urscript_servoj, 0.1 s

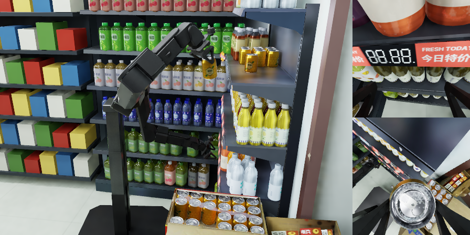R joints -149 56 104 -87 -121 -2 89, 504 -292 99, 51 33 -79, 56 -83 2, 62. L joints 8 -8 -2 69 -2 1 -18, 615 276 -644, 85 9 -51, 0 -98 -18, 99. Torso joints 55. Base. Camera 409 -1656 324, -3 94 -34, 100 3 0
servoj([-2.6071, 0.9836, 1.8122, -1.5118, -2.1062, -0.0382, 1.5602]) # right
rq_move(96) # right
servoj([0.1369, -0.1431, -0.0299, 1.2044, -0.0277, 0.0186, -0.3158]) # left
rq_move(1) # left
set_torso([0.055])
set_base([0.000, 0.000, 0.0000])

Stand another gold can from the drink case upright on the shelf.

servoj([-2.5779, 0.8874, 1.8335, -1.4245, -2.1300, -0.0193, 1.5249]) # right
rq_move(200) # right
rq_move(2) # left
set_base([0.000, 0.000, -0.0003])
